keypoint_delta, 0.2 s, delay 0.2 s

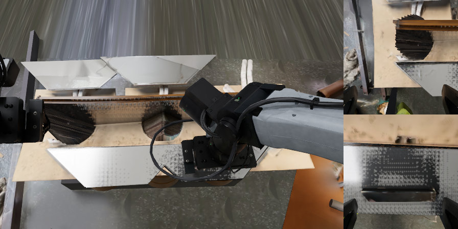R 113 529 165, -2 100 1, 99 2 11, 98. L -261 398 189, -3 93 36, 100 1 6, 98. Camera 563, 4 88 48, 100 -4 0

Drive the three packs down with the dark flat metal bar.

R499500502500501502500501501 L500500500504500500496500500
